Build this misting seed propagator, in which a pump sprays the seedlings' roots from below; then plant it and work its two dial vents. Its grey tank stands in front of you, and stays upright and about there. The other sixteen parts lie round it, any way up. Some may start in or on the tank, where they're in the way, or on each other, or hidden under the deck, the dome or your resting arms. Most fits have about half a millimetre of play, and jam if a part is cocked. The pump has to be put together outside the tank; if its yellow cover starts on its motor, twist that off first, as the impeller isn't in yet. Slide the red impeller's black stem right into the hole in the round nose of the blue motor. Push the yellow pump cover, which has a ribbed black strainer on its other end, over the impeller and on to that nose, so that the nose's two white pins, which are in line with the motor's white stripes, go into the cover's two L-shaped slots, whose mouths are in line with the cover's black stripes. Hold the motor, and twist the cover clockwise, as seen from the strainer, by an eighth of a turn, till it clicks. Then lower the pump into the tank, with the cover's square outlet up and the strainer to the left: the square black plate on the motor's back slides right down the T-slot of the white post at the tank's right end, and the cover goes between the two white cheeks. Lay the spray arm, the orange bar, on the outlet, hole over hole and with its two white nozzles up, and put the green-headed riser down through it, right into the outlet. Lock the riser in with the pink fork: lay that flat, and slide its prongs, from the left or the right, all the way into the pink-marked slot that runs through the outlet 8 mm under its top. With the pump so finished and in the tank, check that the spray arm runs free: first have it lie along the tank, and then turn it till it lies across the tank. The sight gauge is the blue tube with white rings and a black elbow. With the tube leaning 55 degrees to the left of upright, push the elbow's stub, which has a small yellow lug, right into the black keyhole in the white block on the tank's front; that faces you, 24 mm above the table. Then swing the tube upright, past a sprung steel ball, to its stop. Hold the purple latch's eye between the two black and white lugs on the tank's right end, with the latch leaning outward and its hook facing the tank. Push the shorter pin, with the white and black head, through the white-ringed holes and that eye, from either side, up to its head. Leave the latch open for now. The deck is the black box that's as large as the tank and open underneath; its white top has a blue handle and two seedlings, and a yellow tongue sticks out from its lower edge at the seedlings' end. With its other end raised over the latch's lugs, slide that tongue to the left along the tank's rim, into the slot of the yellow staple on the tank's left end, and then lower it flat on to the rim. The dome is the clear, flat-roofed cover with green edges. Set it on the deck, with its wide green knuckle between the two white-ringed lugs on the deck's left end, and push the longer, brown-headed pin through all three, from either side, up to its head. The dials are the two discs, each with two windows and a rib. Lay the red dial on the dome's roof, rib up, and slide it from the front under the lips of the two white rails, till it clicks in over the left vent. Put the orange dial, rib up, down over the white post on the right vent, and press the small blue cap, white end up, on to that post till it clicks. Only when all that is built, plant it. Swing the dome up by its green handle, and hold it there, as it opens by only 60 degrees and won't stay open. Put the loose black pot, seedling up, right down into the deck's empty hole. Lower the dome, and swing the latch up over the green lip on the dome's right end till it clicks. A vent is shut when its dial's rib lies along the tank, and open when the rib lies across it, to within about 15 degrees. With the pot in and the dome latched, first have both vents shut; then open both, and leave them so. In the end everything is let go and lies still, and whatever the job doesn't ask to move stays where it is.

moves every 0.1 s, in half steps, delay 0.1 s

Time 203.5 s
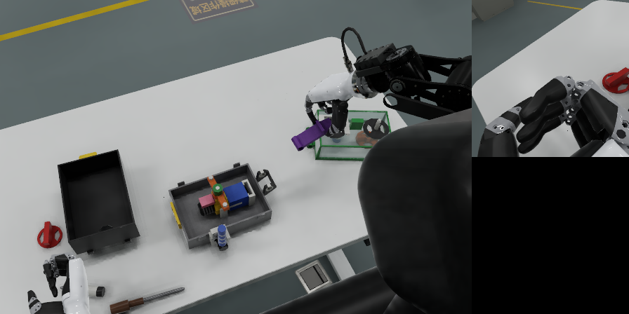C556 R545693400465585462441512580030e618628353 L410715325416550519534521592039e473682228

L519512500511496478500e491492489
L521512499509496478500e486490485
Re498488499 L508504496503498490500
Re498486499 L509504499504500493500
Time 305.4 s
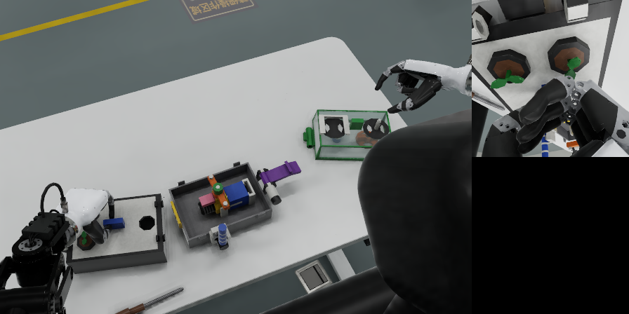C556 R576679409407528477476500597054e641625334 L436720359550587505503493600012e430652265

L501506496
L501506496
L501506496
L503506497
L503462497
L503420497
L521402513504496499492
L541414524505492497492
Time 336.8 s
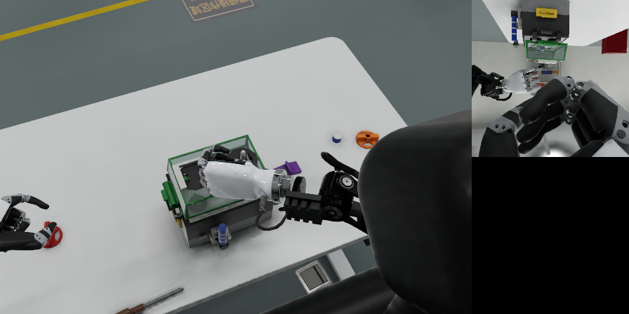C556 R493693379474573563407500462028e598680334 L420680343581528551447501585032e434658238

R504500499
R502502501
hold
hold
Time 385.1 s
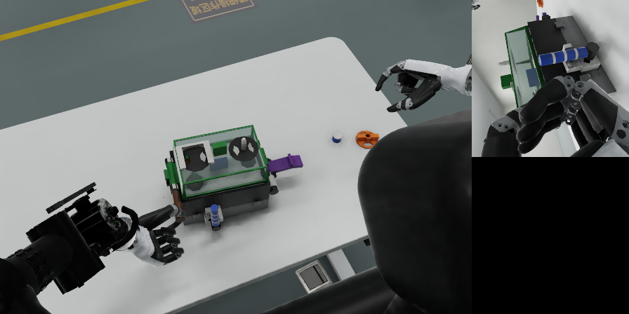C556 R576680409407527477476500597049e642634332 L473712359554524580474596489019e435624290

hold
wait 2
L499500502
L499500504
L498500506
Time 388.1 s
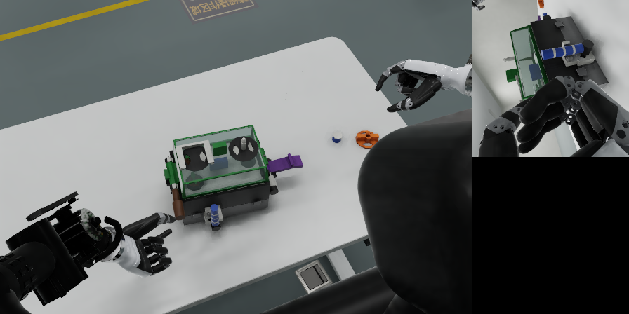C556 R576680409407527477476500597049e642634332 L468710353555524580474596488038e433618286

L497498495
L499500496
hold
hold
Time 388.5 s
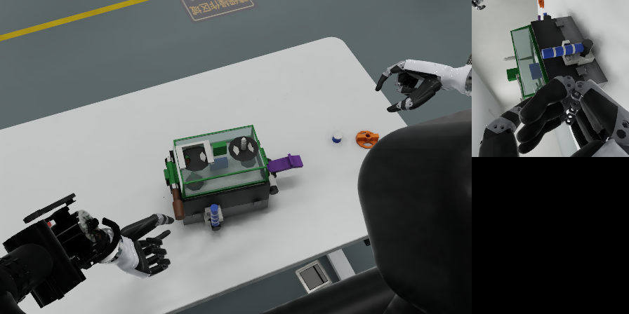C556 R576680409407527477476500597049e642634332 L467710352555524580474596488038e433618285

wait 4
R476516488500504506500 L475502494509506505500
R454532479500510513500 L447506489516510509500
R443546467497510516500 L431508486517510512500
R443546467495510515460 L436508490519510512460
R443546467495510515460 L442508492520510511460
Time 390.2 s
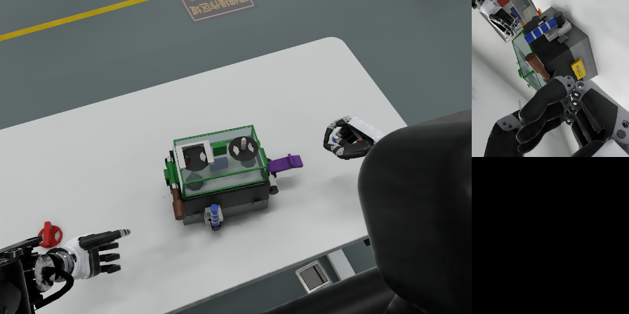C556 R543702395400493502502498600000e636659329 L447713352571508570455582536000e429624279

R443544469497512516500 L500510513518512510500
R442542471497512516500 L499510510517512512500
R442544473497512516500e444578465 L500510513517512512500
R439544474497512516500e438578459 L500512513518512510500e502530501
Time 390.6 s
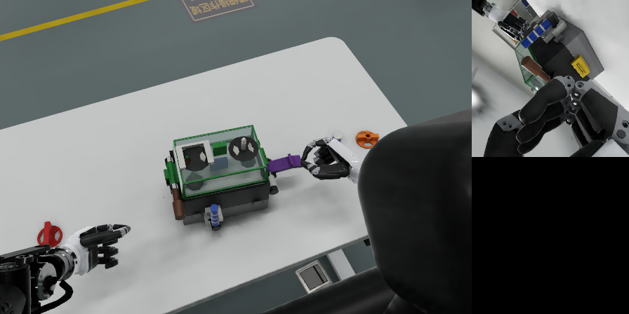C556 R532711390402482510510500599000e626672325 L447714355577506564453572551000e430628280

R442544477496512518500 L500512513518514510500e503532499
R446536485498508512500 L504516514521514513500
R452532493498504506500 L510516520526516517500
R472514497 L536514531527518515500
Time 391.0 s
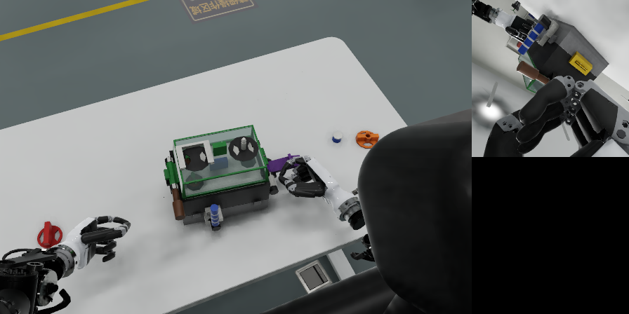C556 R521718387405474517517503599000e616683320 L447716358583504556452557567000e431633282

R490504499e486514479 L552514536522516511500
Re493512477 L554510534517512507500
R504504501 L544508527512510508500
R502504501 L537506522510508507500
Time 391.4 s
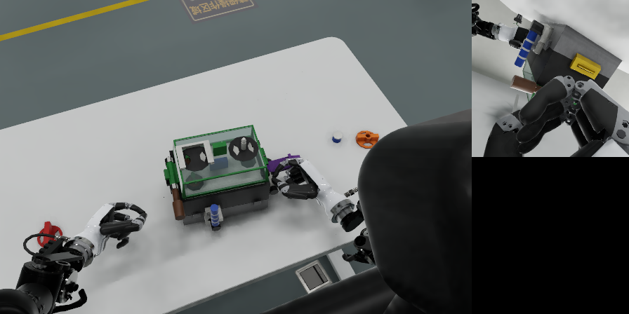C556 R520718387405473517516502599000e612685318 L455718365587504548455544578000e434639286

L534504519509506505500e509522505
L529504516508506502500e506522500
Re495508484 L517510507506504502500
Re493510481 L515506507
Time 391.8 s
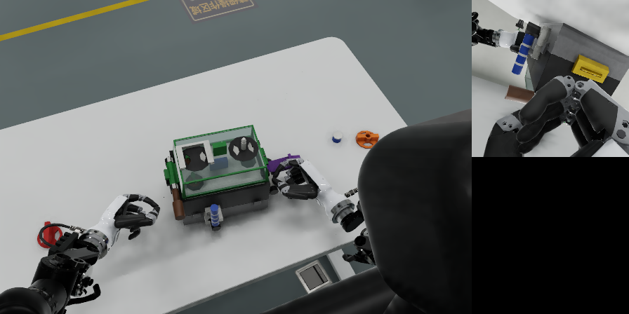C556 R520718387405474516516502599000e612685317 L460718368589504545457538582000e436642287

L514504509503502503500
L514502509
L514500509504502501500
L512500508
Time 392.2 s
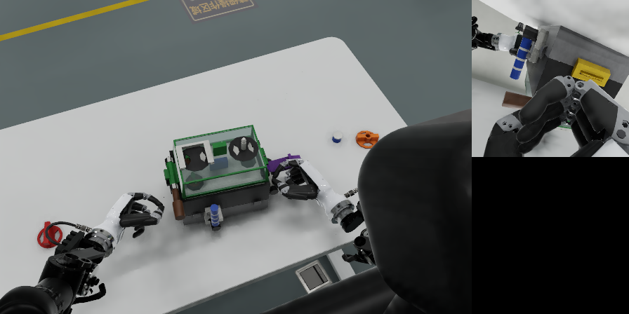C556 R520719387405473517517503599000e612686316 L463719369590504544457536583000e437643288

L512502508504502501500
Re496506486 L509502505
Re495506488 L506500502e498508493
Le496508492
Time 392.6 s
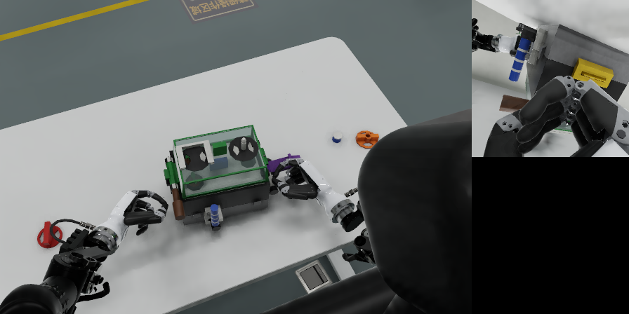C556 R520719387405474517517503599000e611687315 L465718371590504543459534584000e438644288

L495506496
L496504499
hold
hold
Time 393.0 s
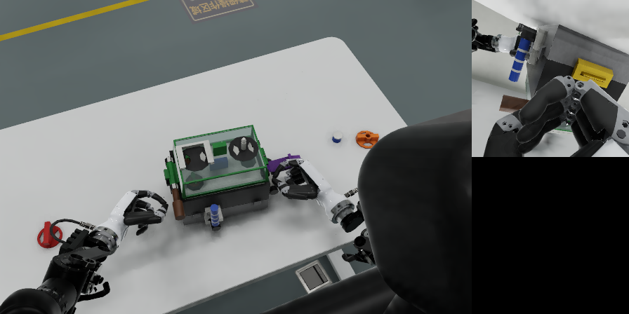C556 R520719387405474517517503599000e611687314 L464719370590504543458534584000e437644288

hold
hold
hold
L506506502
L510510503
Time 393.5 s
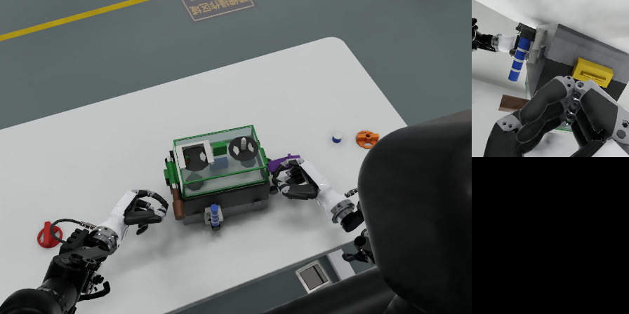C556 R520719387405474517517503599000e611687314 L464719370590504543458534584000e438645288

L511512504
L510510503
L509510505
L507510504
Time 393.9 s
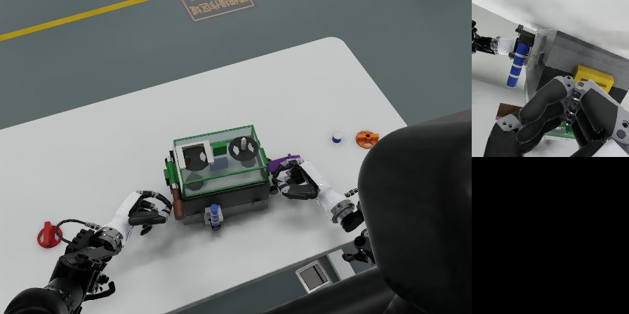C556 R520719387405474517517503599000e611687314 L466721371590504543458534584000e439647289

L508508502
L508506502
L503502503
Le498508493
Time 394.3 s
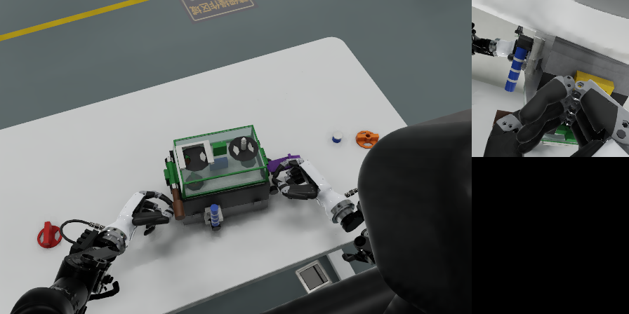C556 R520719387405474517517503599000e611687314 L467722372590504543458534584000e440648289

Le496506492
L495504496
L498500499
hold
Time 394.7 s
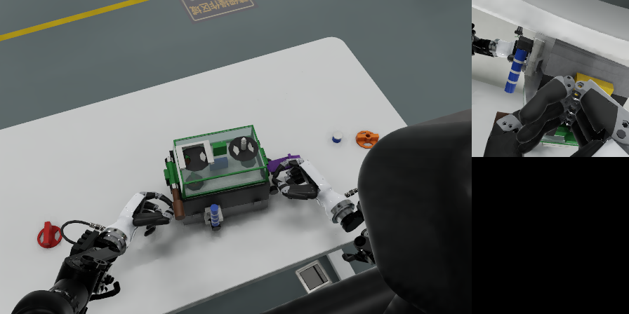C556 R520719387405474517517503599000e611687314 L467723371590504543458535584000e440649288

hold
hold
hold
hold
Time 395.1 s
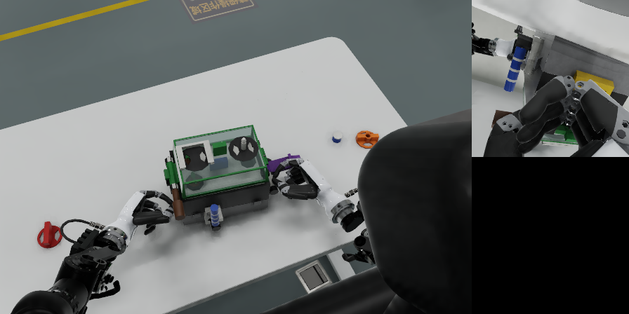C556 R520719387405474517517503599000e611687314 L467722372590504543458534584000e440649288

R496500499 L503502499
R492500498 L506502502
R492500498 L510500503
R492498498 L511500504
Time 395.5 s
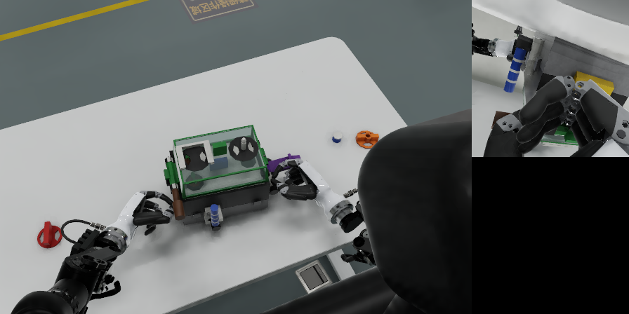C556 R519719386405474517516503599000e610687314 L468722372590504544458534584000e440649288

R490498499 L514498502
R490498499 L513496504
R494498500 L509496505
Re494504492 L505496504
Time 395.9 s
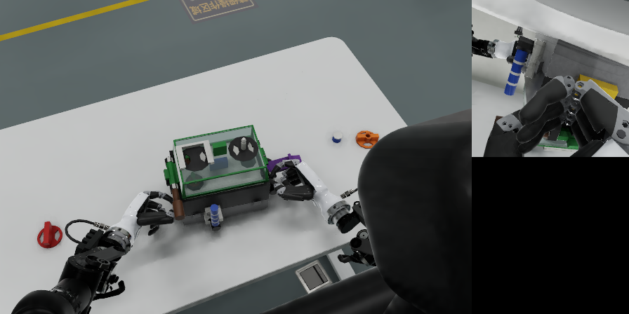C556 R518719386405474517517503599000e610688314 L469723372590504543458535584000e440649288

Re494504492 L503498503
L503496503
L503496503
L503496503
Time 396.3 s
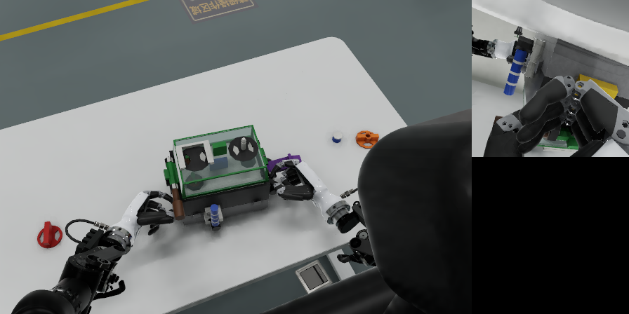C556 R518719386405474517517503599000e609688313 L469722372590505544458535584000e440649289

L503498503
L504498501
R496500499 L506498502
R494500498 L508498502
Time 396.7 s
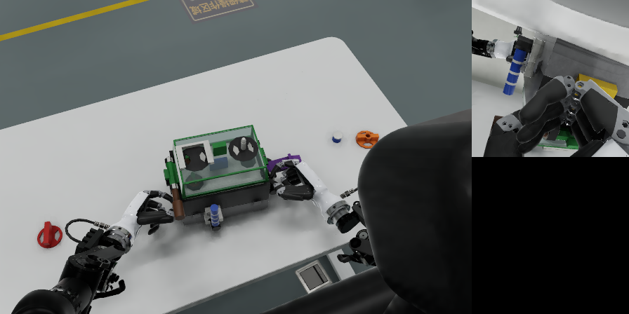C556 R518719386405474517517503599000e609688313 L469722372590505544457534584000e440649289

R495498496 L508498501
R497498497 L508498501
R497498497 L508498501
R497498497 L508498501
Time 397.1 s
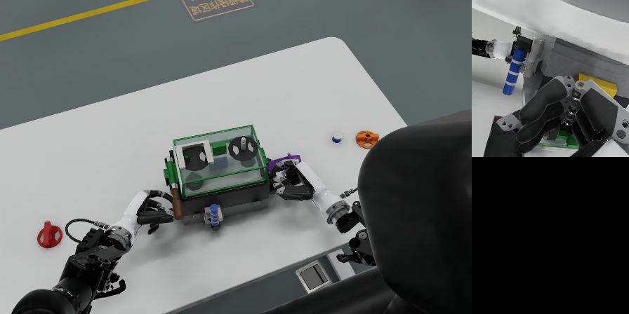C556 R518719386405474517517503598000e609688313 L469722372590505544457534584000e440648288

R497498497 L508498501
R497498497 L508498501
R497498497 L508498501
R497498497 L508498501
R495498496 L508498501
R495498496 L510498501
R495498496 L510498501
R495498496 L510498501
R495498496 L510498501
R495498496 L510498501
R495498496 L510498501
R495498496 L510498501
R495498496 L510498501
R495498496 L510498501
R496498492 L511498493
R495498488 L513498485
R497498484 L513498479
R495498482 L514500477
R495498482 L512500476
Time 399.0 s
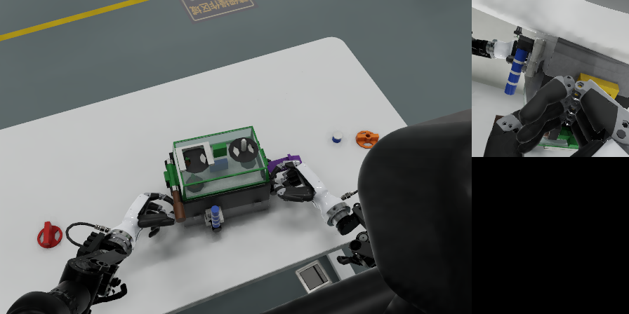C556 R518719385405474518518503598000e609688312 L470722370589505545457534583000e438647287

R495498482 L512500476
R495498482 L512500475
R495498482 L512502475
R495500482e497506482 L512502475
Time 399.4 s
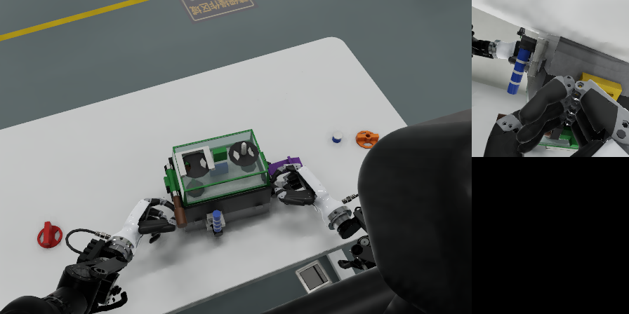C556 R518719383405474518518503598000e610688310 L471722366589505545457534584000e436646285

R495500482e496506480 L512502475e488506479
R495500484 L512504475e488506477
R493498481 L511506472
R493498481 L511504472
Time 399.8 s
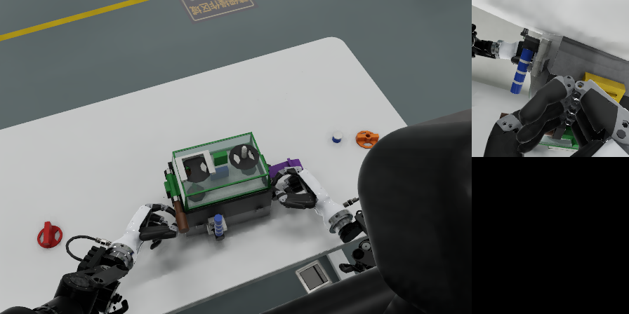C556 R519719381405474518518502598000e610689308 L472721363589504544457533584000e435646282

R493498481 L513504473
R493498481 L512504475
R493498481 L512504475
R493498481 L513504473
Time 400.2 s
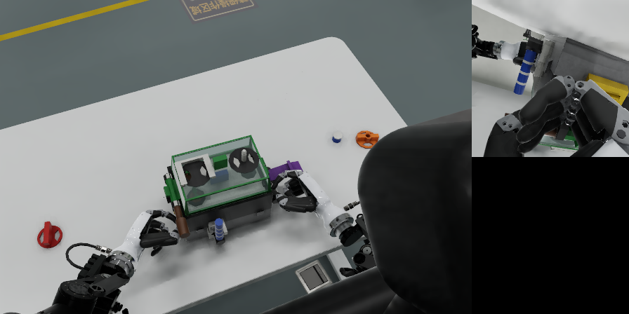C556 R519719379405474518518503598000e611689306 L472721359589505545457533584000e433646280

R493498481 L513504473e492506479
R494498486e497504484 L511504478e493508481
R495498490e496504486 L507506485
R498498493 L503506490
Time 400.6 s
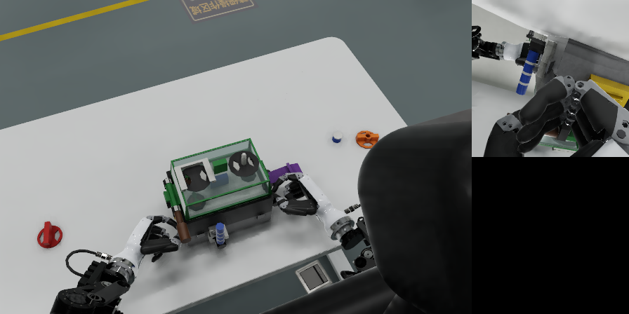C556 R519719377405474518518502598000e611689305 L473721356590504544457533584000e432646277

R501498496 L501504490
R504498499 L497504489
R508498501 L490504491
R511498504 L484506491
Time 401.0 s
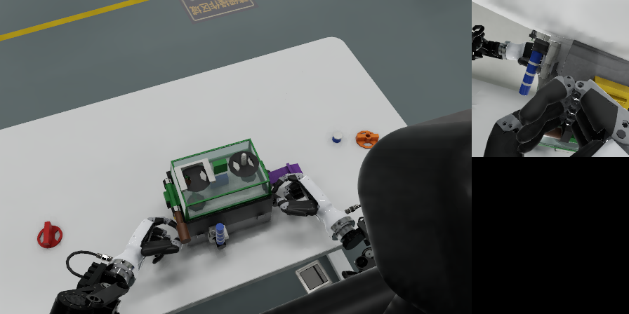C556 R519719377405474516516503599000e611689304 L473721355590503543459534584000e432646277

R515500507 L482506492
R511500506 L487506494
R507500504 L491504495e496506486
R505500504 L495504496e498506487
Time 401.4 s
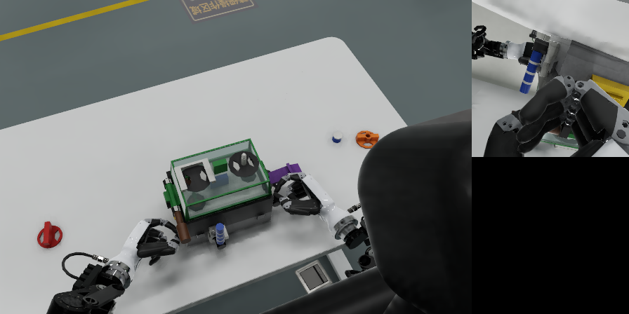C556 R520719377405474516516503599000e612689304 L472721355590503543459534585000e431646276

R503500503 L492508491
L496508492
L496506494
L496502499
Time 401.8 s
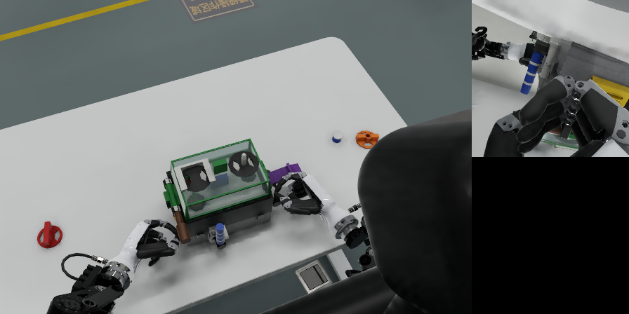C556 R521719378405474516516503599000e614688304 L472722354590504543458534584000e431646274

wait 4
R525484502501500498500 L473488493499496504500
R549470505499498496500 L448474485496492505500
R561464507501496496500 L432464484498490506500
R558462517501492490500 L435478492495484509535
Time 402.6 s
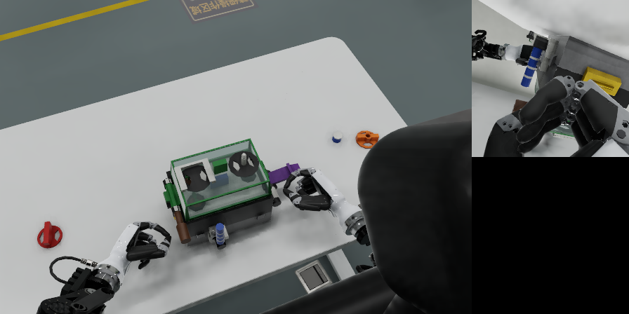C556 R529714379404475516516502599000e620685305 L463718352588507547454535582000e429642272

R554462528501488484500 L437496499492478512535
R550458533503488484500 L447502502492480512523
R550458533505488485500 L449502502492480512505
R550460533503486484500 L449502502492478512500
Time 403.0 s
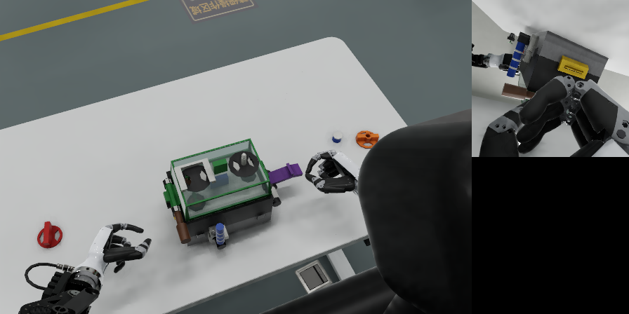C556 R538708384402484509509501600000e630677309 L453719351580517557441535573029e426638268

R550462535504488482500 L449502502493478510500e495496488
R550460535504488482500 L449502502493478510500e497498489
R550460535504486482500 L449510496492478512500
R552460536504486482500 L453508497492478512500
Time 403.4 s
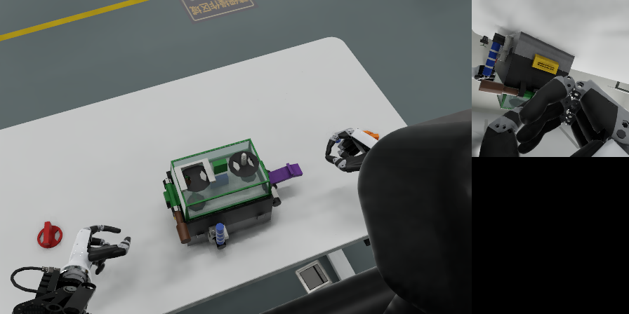C556 R549699391400497498498499600000e639665316 L440720352566528570425532558030e426637267

R553462538503488484500 L453504502492478512500
R553462538504488482500 L450502505492478512500
R551462537502488482500 L452502506493480510500
R551460537501488484500 L454504506493480510500
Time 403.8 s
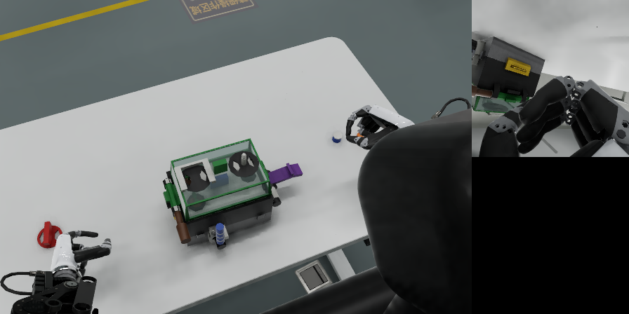C556 R559692398401509489489499599000e643655321 L429721351551538577414529543030e426636268

R553458538503488484500 L452504506492480512500
R553460538503490484500 L454504506492480512500
R553460538504490482500 L454504506494480513500e506512513
R553462538504488482500 L454504506494478513500e508514515
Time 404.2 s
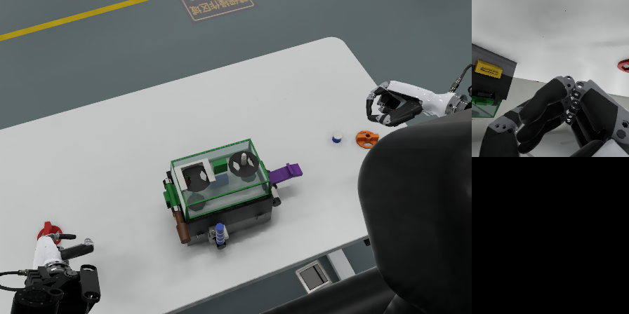C556 R570684404404520481480500598000e643647326 L418722352535546582406522528030e427636271

R551460537503490484500 L456512500491478510500
R528474524501496492500 L453510504490478511500
R508490509 L451504509492480512500
R500502500 L457520490491478510500e513560485
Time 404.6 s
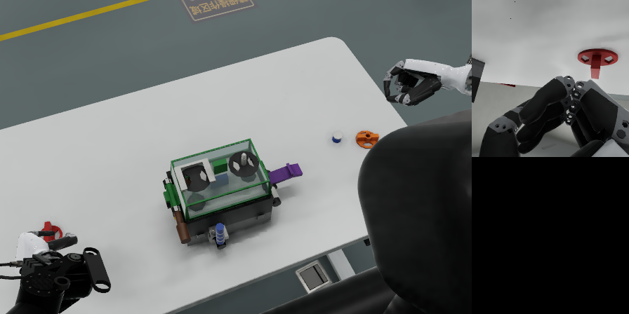C556 R576679409407527477476500597000e642644330 L407721354517553583402514512030e428641272

L482528484492486504500e511540493
L489522490493490502500
L482512496494490504500
L482504505496492505500
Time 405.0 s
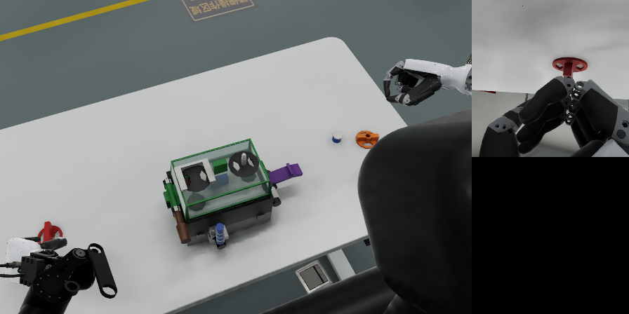C556 R576679409407527477476501597000e642644330 L401724352507557582401510501030e430648271

L489508501497494503500
L491506501497494501500
L492504504497494501500
L494502504
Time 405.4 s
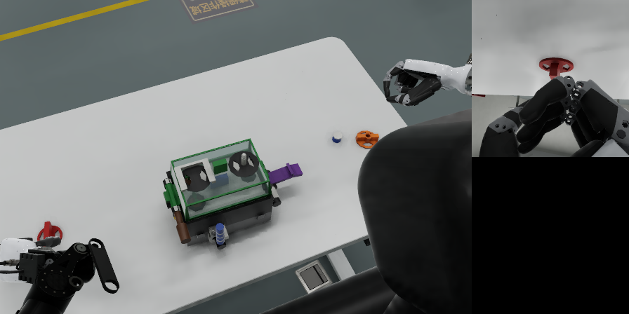C556 R576679409407527477476501597000e642644330 L398725352501559581400508496030e432650273

L496500507499498502500
L492500504499496504500
L496500505
L501502504
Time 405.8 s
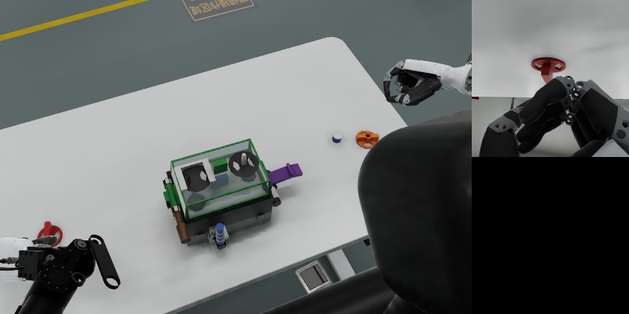C556 R576679409407527477476501597000e642644330 L396725352498560580400506494030e433650274

L504504501
L503502503
L505502504
L506502502
L504500501
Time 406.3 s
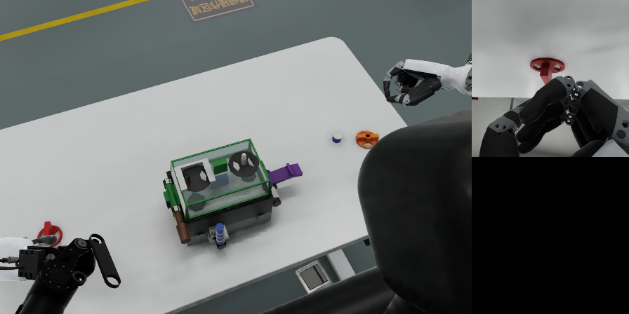C556 R576679409407527477476501597000e642644330 L396725352498560580400506494030e433651275

hold
hold
hold
L503516509
L506530514500498500500
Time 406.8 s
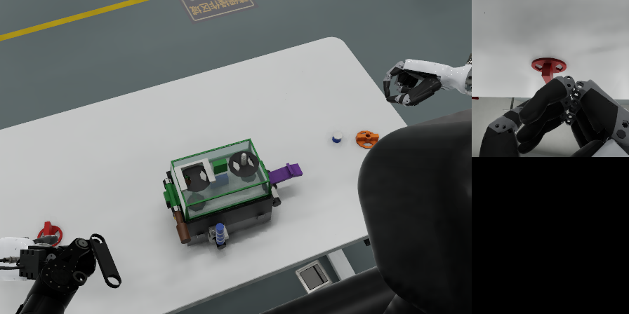C556 R576679409407527477476501597000e642644330 L396726353498560580400506494030e434652276

L512536516
L512530514
L509524511
L508518509
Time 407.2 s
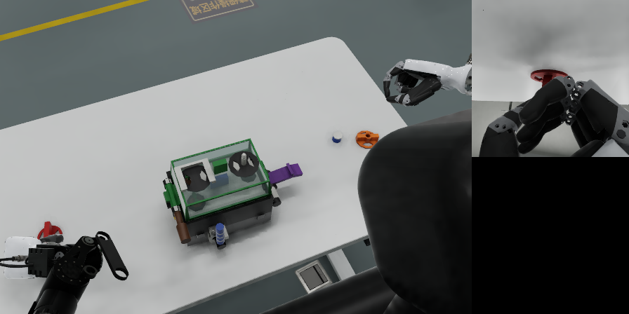C556 R576679409407527477476501597000e642644330 L397731356498560580400506493030e438656279

L505516504
L504514501
L503514499
L502514501
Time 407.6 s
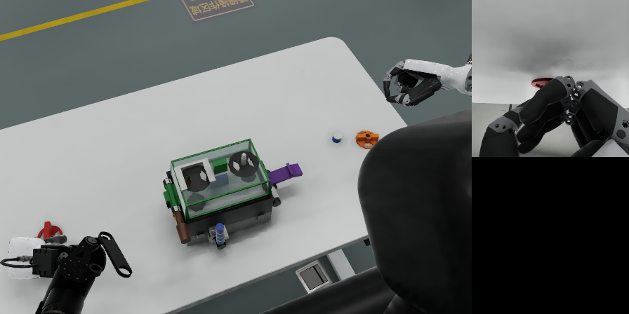C556 R576679409407527477476501597000e642644330 L398734356498560580400506493030e440658281

L502512501
L502508501500500500468
L501504503500500500468
L501502503500500500490
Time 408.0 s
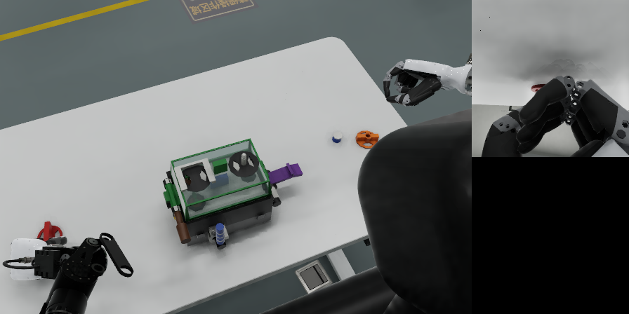C556 R576679409407527477476501597000e642644330 L398735357498560580400506493010e441659281

L502502501500500500494
L502502501500500500494
L502502501500500500494
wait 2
L510456503499504497494
L517410507499508497494
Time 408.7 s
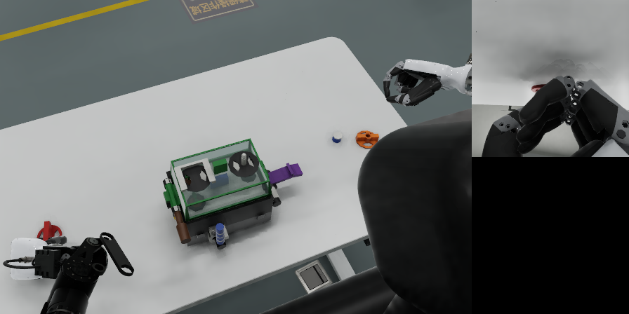C556 R576679409407527477476501597000e642644330 L400735356500561579401508494010e439656280

L524386523504520501494
L543396529506532502494
L561408532504538501494
L564416529504538501494
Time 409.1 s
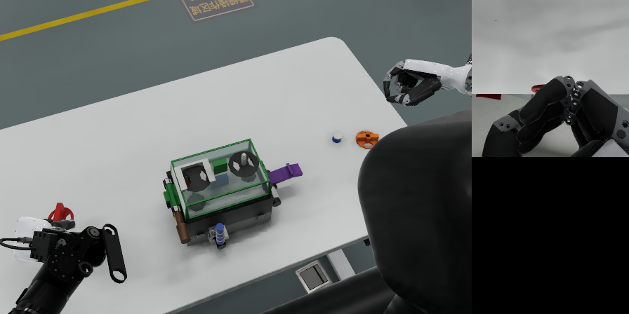C556 R576679409407527477476501597000e642644330 L409718360514560579401508511010e431645277

L561432526504534499494
L555448520504530501494
L544464514502524501494
L548466513502524501494e495466503
